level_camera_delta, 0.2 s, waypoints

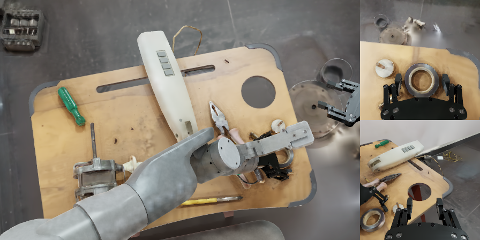R 309 876 316, -86 24 44, 46 0 89, 41. L 218 971 213, 64 74 21, 31 0 -95, 69. Camera 991, 0 96 29, 100 0 0

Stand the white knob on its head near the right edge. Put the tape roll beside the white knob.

R500500500500500500501 L501501498500500500501
